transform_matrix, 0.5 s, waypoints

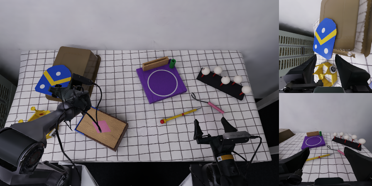R 180 -283 173, 97 8 -25, 8 -100 -3, 100. L 333 327 133, 46 62 -63, -2 -71 -71, 53. Camera 0 3 850, 41 -2 -91, -1 -100 1
right matrix: 0.249 0.078 0.965 0.180 -0.007 -0.997 0.082 -0.283 0.969 -0.027 -0.248 0.173; gripper: 0.100
left matrix: 0.889 -0.023 0.458 0.333 -0.339 -0.705 0.622 0.327 0.309 -0.708 -0.635 0.133; gripper: 0.053

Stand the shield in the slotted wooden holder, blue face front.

right matrix: 0.249 0.078 0.965 0.180 -0.007 -0.997 0.082 -0.283 0.969 -0.027 -0.247 0.173
left matrix: 0.781 -0.312 0.540 0.310 -0.624 -0.377 0.685 0.317 -0.010 -0.872 -0.489 0.124; gripper: 0.049
